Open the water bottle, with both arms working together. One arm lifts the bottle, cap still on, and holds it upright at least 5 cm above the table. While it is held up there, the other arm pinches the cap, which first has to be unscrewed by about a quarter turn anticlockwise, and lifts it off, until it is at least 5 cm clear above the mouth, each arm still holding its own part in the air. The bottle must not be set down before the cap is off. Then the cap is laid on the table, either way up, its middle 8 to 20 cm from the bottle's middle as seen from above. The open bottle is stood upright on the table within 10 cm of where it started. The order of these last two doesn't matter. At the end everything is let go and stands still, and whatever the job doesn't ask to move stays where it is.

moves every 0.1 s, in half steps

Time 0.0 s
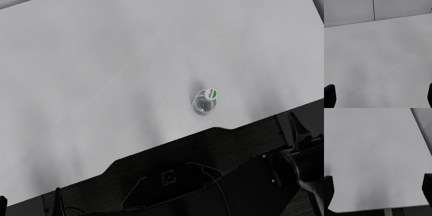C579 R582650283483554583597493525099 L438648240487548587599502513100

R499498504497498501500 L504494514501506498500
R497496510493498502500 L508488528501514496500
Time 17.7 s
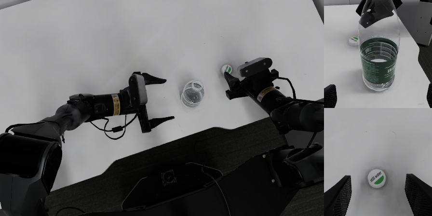C579 R554699320468566568590500543059 L506697298591539517519499402098

hold
hold
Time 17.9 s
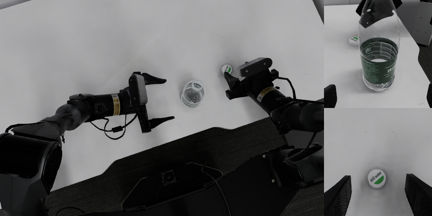C579 R554699320468566568590500543059 L506697298591539517519499402098

hold
hold
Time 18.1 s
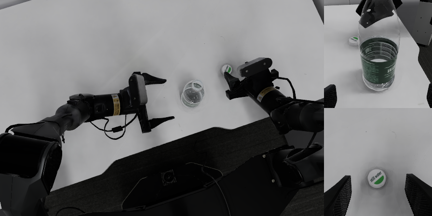C579 R554699320468566568590500543059 L506697298591539517519499402098

hold
hold
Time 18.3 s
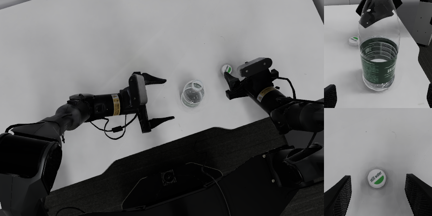C579 R554699320468566568590500543059 L506697298591539517519499402098

hold
hold
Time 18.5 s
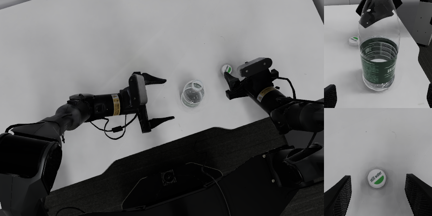C579 R554699320468566568590500543059 L506697298591539517519499402098

hold
hold
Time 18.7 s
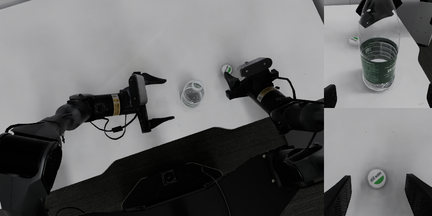C579 R554699320468566568590500543059 L506697298591539517519499402098

done
